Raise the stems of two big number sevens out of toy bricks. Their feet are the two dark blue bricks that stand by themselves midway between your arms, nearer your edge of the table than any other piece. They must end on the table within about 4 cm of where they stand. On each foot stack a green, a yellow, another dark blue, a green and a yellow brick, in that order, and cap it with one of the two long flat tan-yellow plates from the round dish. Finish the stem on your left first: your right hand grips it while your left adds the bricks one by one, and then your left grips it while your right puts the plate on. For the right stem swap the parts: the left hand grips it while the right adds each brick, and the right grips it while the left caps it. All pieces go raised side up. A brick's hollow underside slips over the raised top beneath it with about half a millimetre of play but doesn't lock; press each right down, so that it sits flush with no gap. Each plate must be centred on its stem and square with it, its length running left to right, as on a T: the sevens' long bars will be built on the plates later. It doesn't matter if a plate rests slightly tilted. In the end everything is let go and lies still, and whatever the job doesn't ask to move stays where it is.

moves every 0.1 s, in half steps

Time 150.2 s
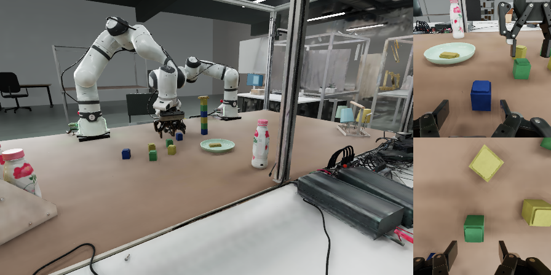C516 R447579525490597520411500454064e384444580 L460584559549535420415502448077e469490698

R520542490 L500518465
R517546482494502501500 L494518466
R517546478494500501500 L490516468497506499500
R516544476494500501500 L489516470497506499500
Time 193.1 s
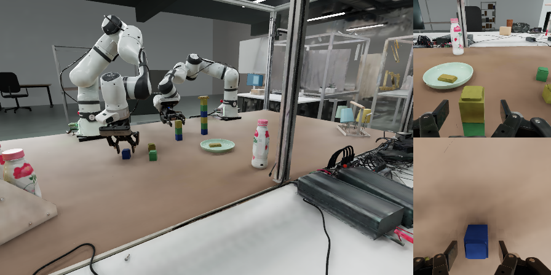C516 R405586486497598520401500488064e388447564 L460567551551529419415501447077e470485697

R501518486 L501496502
R502516485 L501496502
R503514486 L501496502
R503514486 L503498501
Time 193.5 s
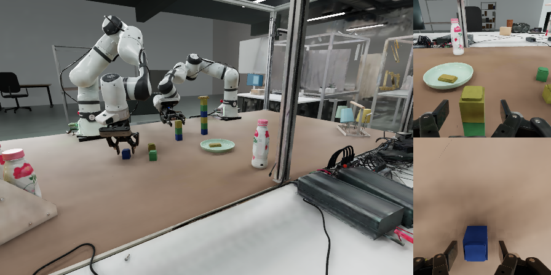C516 R405587486497598520401500487064e389448564 L460567552551529419415501447077e470485697

R503514486
R503510489
R501506495
R501502502501498502484 L502500499500498500477
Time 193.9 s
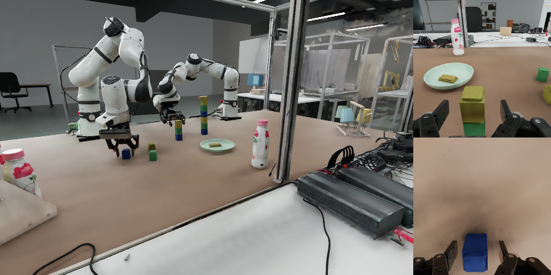C516 R405589483496598519401499486063e391450562 L461567552551529419415501447076e470485697

R501498506503500501484 L502500499500498500477
R502496508503500501460 L502500499502500499460
R501496506502500499460 L499502498503500501460
R500496504502500499460 L499502498503500501460
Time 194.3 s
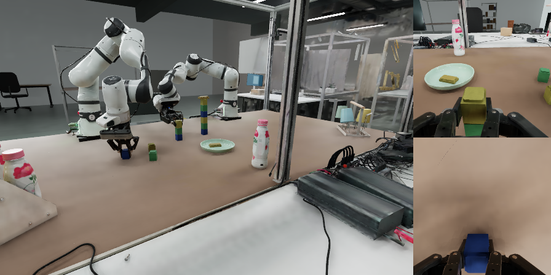C516 R406589484496598520401498486032e391450562 L461567552552529419416501446035e470485697

R499496503502500499468 L499502498503500501464
R499496503502500499468 L499502498503500501469
R499496503502500499468 L499502498503500501469
R499496503 L499502498503500501469
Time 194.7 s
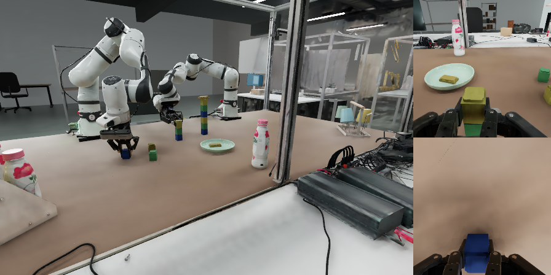C516 R406589484496598521401498486032e391450562 L461567552552529419416502447032e470485697

hold
hold
hold
hold
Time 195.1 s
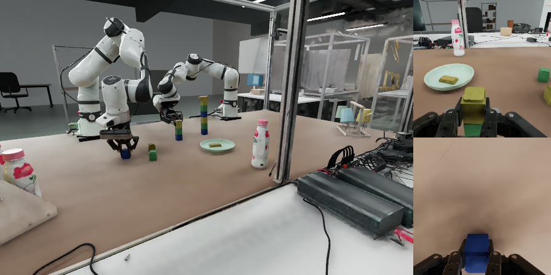C516 R406589484496598521401499486032e391450562 L461567551552529419415502447032e470485697

hold
L499504503
L499504503
L499504503
L499504503
L501504502
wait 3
